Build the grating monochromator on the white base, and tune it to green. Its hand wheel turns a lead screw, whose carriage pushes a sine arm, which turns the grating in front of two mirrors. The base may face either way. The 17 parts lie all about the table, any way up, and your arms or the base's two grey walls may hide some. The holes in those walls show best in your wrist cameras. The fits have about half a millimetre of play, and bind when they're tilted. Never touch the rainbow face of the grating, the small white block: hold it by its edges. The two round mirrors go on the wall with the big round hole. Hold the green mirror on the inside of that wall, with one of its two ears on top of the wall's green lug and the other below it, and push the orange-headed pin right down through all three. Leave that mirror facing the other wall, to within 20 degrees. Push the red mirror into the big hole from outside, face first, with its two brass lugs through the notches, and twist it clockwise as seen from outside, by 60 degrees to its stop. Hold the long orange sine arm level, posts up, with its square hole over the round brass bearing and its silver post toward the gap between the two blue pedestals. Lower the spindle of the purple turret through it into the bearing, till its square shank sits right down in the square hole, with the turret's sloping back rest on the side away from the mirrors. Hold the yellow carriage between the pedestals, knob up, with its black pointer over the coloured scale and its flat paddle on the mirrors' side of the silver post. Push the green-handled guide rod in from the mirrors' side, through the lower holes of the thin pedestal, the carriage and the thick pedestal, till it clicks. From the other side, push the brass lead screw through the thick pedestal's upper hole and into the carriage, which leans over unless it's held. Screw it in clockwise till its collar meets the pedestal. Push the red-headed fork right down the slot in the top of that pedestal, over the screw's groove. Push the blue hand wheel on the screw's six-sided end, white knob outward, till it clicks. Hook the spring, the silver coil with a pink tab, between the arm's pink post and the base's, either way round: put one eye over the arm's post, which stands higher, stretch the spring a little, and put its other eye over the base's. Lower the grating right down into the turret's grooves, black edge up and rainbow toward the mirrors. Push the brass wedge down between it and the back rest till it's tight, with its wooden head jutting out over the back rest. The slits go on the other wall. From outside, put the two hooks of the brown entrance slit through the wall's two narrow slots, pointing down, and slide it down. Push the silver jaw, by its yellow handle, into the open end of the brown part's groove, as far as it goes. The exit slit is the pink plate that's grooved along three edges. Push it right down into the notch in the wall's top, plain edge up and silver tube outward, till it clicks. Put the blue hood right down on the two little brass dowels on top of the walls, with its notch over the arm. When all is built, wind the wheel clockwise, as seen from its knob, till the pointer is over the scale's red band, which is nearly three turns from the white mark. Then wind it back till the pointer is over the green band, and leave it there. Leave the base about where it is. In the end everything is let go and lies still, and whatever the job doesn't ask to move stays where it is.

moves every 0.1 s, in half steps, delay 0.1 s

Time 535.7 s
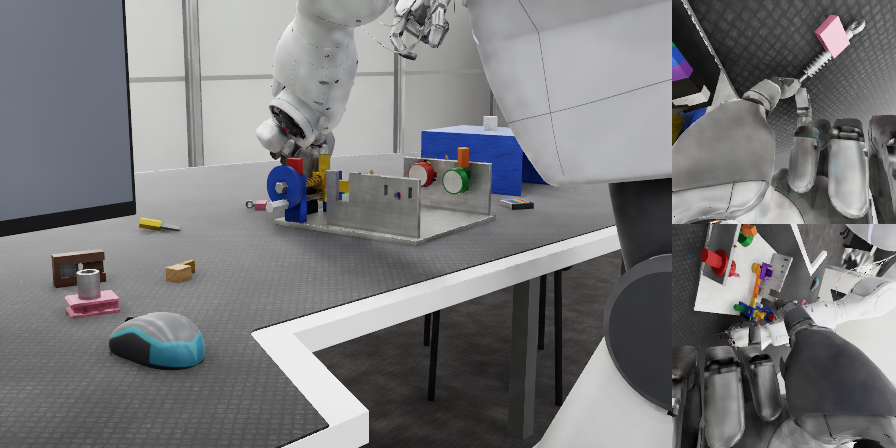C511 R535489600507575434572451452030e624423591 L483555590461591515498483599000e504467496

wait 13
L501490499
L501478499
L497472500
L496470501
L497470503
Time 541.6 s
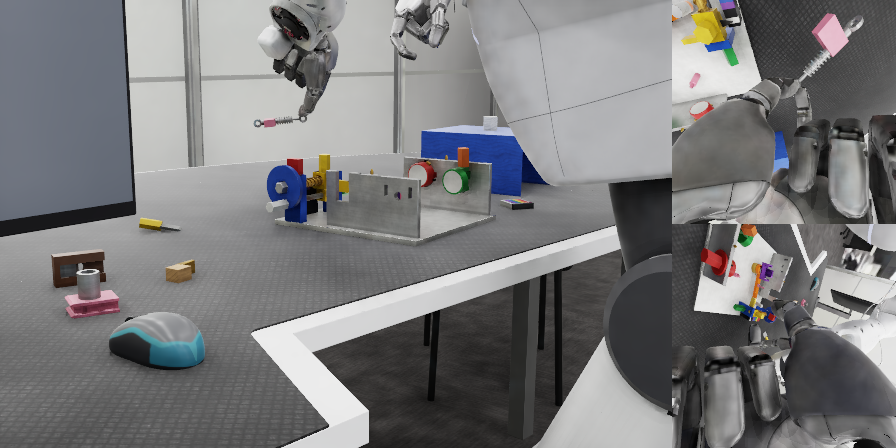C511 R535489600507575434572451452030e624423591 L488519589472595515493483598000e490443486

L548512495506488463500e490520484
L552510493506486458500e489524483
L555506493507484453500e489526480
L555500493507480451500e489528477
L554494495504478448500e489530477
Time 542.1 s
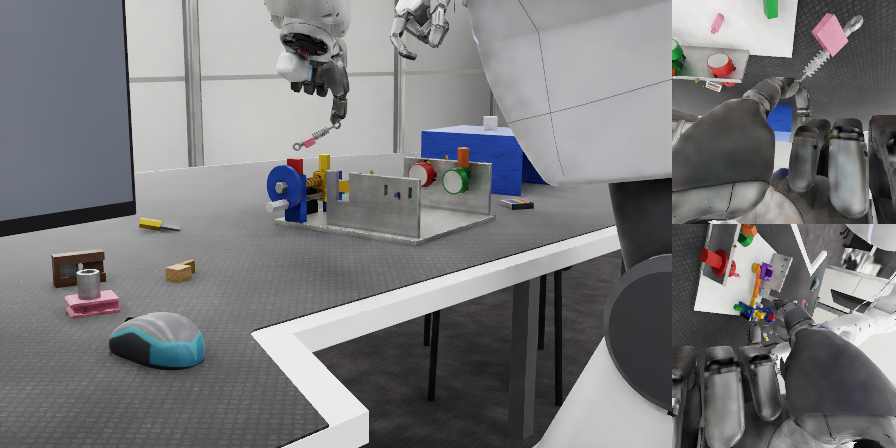C511 R535489600507575434572451452030e624423591 L502521587509598519473484595000e487448482

L551490495504476445500e490532476
L545484495504474442500e489532472
L537478494503470441500e489532469
L528472494502468439500e492532466
L520470494502468436500e493534465
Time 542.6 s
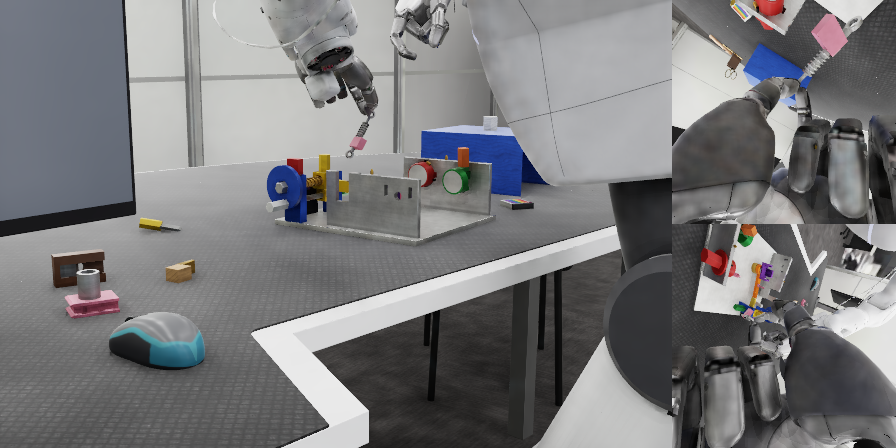C511 R535489600507575434572451452030e624423591 L515516586553580530446504584000e484457474

L510470493499466436500e494534463
L501470490496466436500e494532460
L492472489496466436500e496530459
L484474487495464438500e497530458
L477478483492466438500e497528458
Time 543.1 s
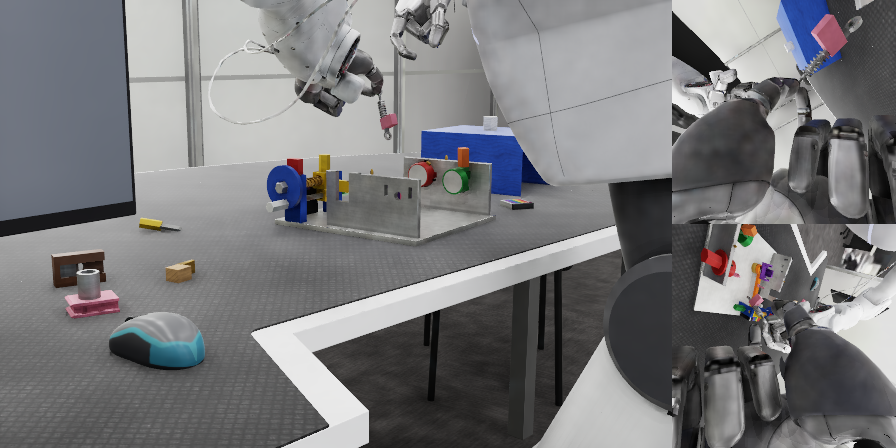C511 R535489600507575434572451452030e624423591 L517507584577539550436542564000e483465464

L472482480489468438500e499526456
L469486477487468439500e502524456
L469490474489468441500e502522456
L468496473487470442500e503520458
L469500472486474443500e503518458
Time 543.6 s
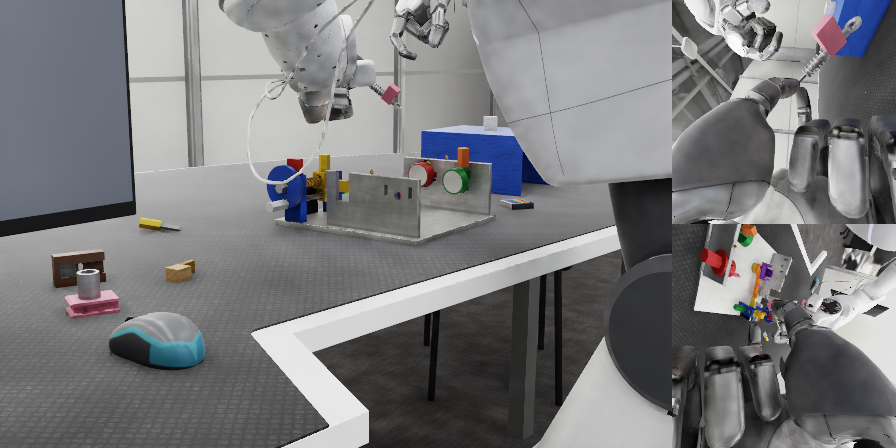C511 R535489600507575434572451452030e624423591 L509501578568498573460583539000e483472452

L472502469486476446500e504516459
L473504467486478449500e504514459
L477506466486480449500e506512460
L482506467486482452500e506508463
L485506467487486456500e504506465
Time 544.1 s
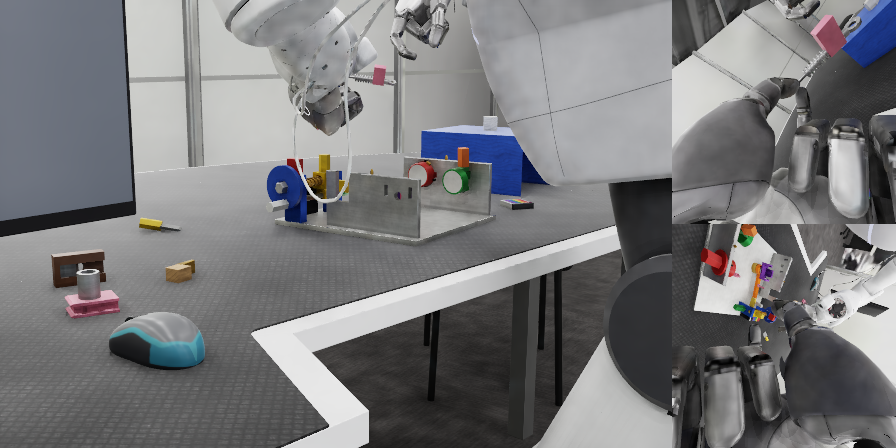C511 R535489600507575434572451452030e624423591 L503501571548481585495597524000e484475442

L489506469487488459500e506506466
L492506472489488463500e506504469
L496504473492490466500e504502473
L496504476492492469500e504502476
L497504477492494475500e504502479
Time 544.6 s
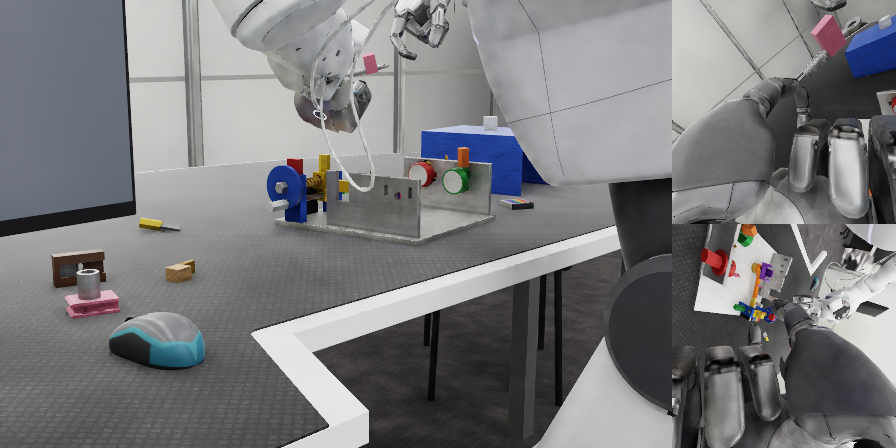C511 R535489600507575434572451452030e624423591 L500502564530475592528594517000e485476434

L500502483493496479500e504500482
L500502486494496483500e503500486
L501502490496498487500e501500490
L501502493497500494500e501500493
Le500500497
